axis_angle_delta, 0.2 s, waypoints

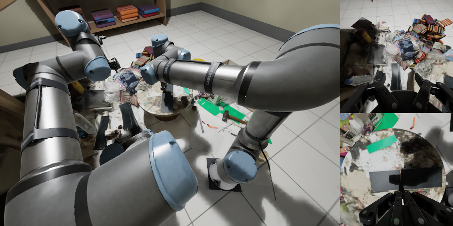R 436 84 36, 0 0 -100, -100 0 0, 3. L 398 380 191, 42 23 -88, 46 -89 -1, 88. Camera -116 -13 578, 57 8 -82, 8 -100 -4

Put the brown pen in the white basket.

right position: 0.0 0.0 1.4; rotation: 0.84 -0.53 -0.10 0.3; gripper: 0.0
